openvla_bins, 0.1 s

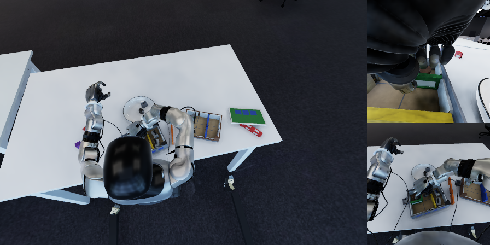R -225 88 861, 1 53 85, 91 -35 21, 16, tips -10 -82 131, -11 -111 130, 0 -81 80, 14 -82 76, 29 -85 72. L -377 -161 847, 39 -31 87, -53 -85 -6, 34, tips -8 69 135, -10 116 133, 0 80 80, 14 84 74, 31 84 74. Camera 831, 0 -50 -87

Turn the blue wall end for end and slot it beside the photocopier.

128 127 127 128 128 128 58 128 128 128 128 128 128 128 128 128 128 128 128 128 128 128 128 128 128 128 128 128 108 128 128 128 128 128 128 128 128 128 128 128 128 128 128 128
